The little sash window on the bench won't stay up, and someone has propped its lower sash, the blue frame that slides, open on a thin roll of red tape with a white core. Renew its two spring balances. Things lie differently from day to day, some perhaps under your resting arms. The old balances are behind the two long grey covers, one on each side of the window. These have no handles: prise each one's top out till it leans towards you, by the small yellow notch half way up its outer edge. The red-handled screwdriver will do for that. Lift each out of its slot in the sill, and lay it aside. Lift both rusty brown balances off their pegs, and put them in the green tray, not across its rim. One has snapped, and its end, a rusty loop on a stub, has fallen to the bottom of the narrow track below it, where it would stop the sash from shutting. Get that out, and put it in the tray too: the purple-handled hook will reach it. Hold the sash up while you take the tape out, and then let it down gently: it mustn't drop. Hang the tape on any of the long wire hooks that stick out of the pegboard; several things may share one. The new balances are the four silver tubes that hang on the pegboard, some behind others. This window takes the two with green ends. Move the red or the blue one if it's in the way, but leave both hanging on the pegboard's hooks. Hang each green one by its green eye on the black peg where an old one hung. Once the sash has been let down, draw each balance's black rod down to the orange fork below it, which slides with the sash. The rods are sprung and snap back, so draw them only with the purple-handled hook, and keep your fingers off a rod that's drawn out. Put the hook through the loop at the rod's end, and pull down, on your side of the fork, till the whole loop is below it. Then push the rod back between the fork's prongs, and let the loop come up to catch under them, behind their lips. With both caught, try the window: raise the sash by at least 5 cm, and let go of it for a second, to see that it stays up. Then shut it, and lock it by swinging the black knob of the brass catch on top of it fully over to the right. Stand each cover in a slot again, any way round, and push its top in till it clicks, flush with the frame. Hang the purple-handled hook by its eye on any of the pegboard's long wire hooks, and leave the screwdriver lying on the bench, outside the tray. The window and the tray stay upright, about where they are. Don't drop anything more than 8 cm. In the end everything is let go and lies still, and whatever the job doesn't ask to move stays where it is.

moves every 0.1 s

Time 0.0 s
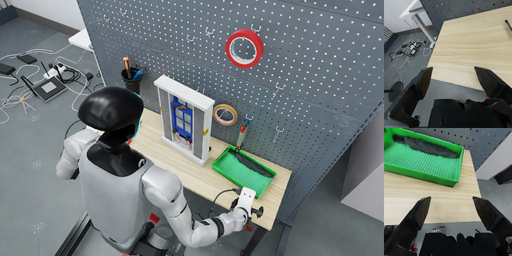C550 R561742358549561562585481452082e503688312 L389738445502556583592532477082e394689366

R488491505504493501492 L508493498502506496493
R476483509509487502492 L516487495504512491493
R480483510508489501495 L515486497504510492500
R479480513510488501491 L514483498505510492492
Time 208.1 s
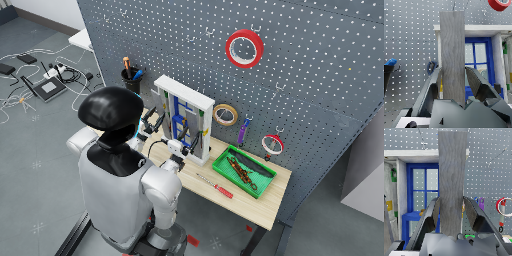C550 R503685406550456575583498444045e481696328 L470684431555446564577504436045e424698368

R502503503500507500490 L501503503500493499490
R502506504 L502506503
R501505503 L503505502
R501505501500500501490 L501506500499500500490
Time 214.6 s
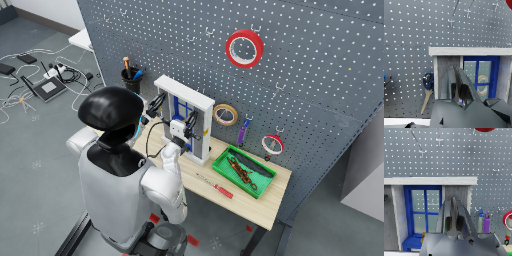C550 R505668413549463579585499447005e489696331 L475667436562462569574499433004e422698366

R504498503 L501501504
R494499489 L491502491500500501500
R485500477501500500500 L482503480
R483499476 L482500477
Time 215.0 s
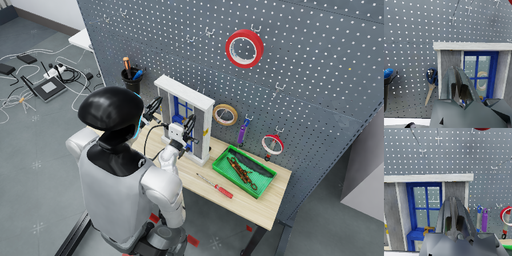C550 R503670410549465580585501448005e488696329 L472670434562465571575500434004e419698362

R487506478500496498510 L484504481501505500510
R491518478498492499510 L482516485499509501510
R493520480498492500506 L482521489498509502506
R495522482499491502513 L482525493498508502514
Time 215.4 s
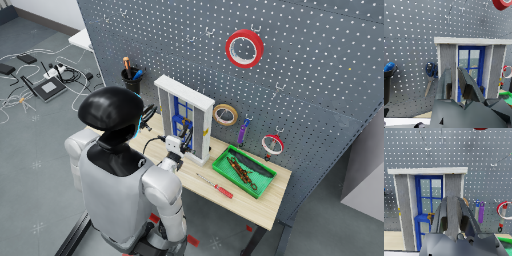C550 R499676401543467584589499454017e490694317 L466676427569468564568501427016e411696357

R496527483498490502513 L482529494498509502513
R498532483496489502508 L482532495497509503507
R500522489498493502500 L485522498498506501500
R501517490499494501513 L487518499498505501514
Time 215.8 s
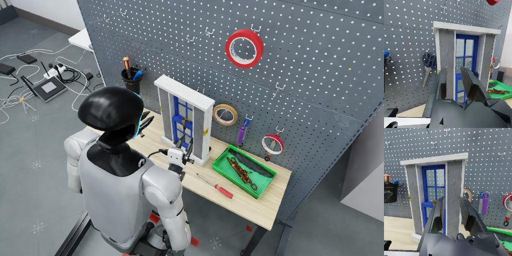C550 R498684396534470589593500464030e493692311 L461685424577472557560501420029e407695356

R501517490498495501513 L487517499498504501514
R501518490497495501507 L487517499498504502508
R502515492498497501500 L488514500499503502500
R502512494498497500500 L490512500
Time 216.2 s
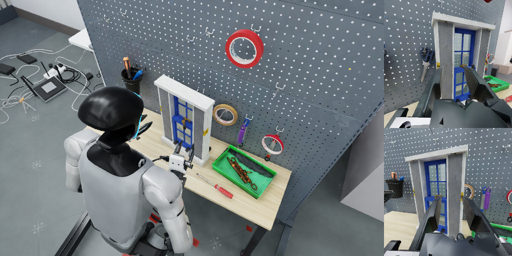C550 R497689393530472591595501470039e494691309 L459690423581474553555500416039e405694357

R502511494498498500500 L491510501499501501500
R503511494498498500500 L491509501
R503510495498498500500 L491508501499501501500
R503510495 L491508501499501501500
